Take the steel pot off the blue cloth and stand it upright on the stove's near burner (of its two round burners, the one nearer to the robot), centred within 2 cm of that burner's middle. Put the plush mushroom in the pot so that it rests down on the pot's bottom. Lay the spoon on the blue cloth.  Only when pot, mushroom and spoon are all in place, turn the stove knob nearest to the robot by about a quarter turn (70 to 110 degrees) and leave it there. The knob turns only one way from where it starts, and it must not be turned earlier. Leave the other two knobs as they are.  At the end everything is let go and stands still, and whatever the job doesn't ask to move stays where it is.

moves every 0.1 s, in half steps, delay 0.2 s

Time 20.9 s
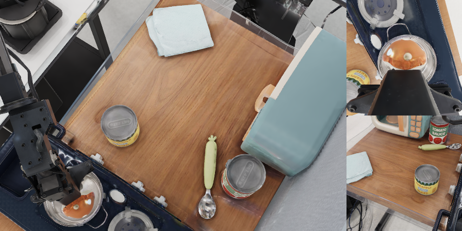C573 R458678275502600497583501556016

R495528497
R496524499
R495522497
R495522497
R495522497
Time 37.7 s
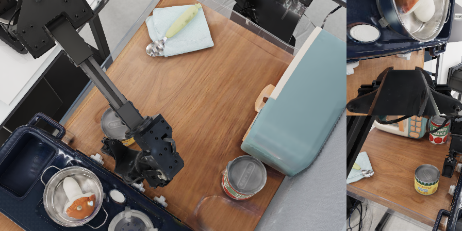C573 R472690292440574530563567460035

R487504494
R491502493
R491500493
R491498493
R491498493
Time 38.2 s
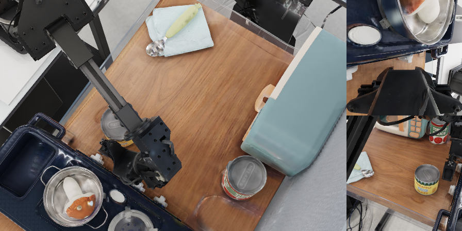C573 R471692292439573530563568462035

R491498493
R495498495
R496500499
hold
hold
hold
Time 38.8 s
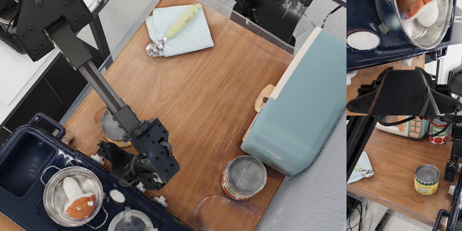C573 R470692291438573530562568461035

hold
R492508501498502500500
R484516504
R478514503
R480510501498504500500
R486506500
R496498499
R500494498
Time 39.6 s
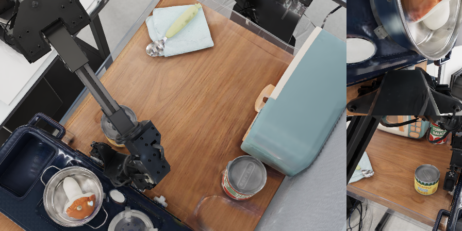C573 R465697292438572531561569462035

R502494500
R502496500
R502496500496500499482
R502496500498500498482
R502498500500500500490
R502498500500500500491
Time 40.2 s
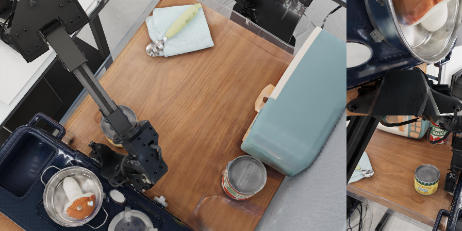C573 R465696292438573530561569461027

R500500500500500500491
R500500500500500500491
R502500502494500489490
R504500501489502477490
R504498501484502470490
R502498500483502466490
R502496498483502464490
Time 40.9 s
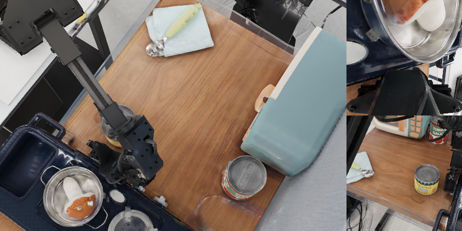C573 R465696292446581524568559457026

R502496498481502464490
R502496500481502464490
R502496500481502464490
R500496500481502464490
R500496498481502464490
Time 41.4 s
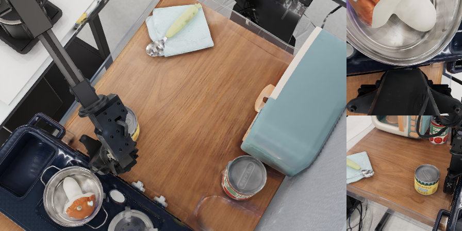C573 R466696291475597508582525449026

R500498500481502466490
R500496500479502467490
R500496500479500467490
R500496498479500467490
R500498498479502469490
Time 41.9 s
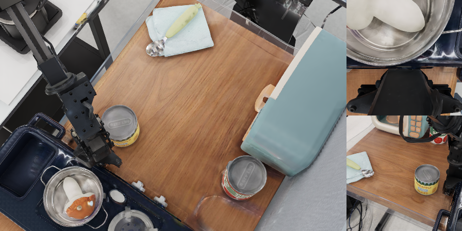C573 R467696291502600492585494447026

R498498498479502469490
R496498499479502469490
R496498499479502469490
R494500499479504477490
R494500499479506483490
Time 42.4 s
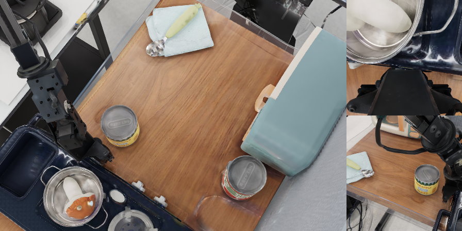C573 R467695291532592475578460451026

R496502501484506486490
R496502501486506488490
R498506502488504488490
R499506504490504489490
R501504504495502495490
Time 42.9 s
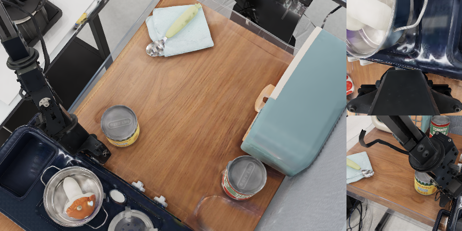C573 R467695291543581460569442457026

R500504502
hold
R501504504
hold
R500502502502500498514
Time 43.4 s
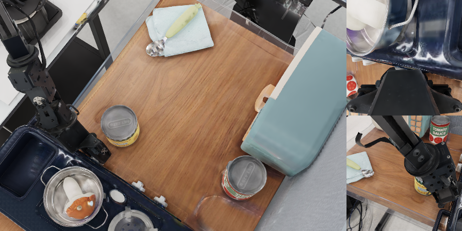C573 R467695291545578457567439458026

R500502502502500498509
R498502502502500500505
hold
hold
hold
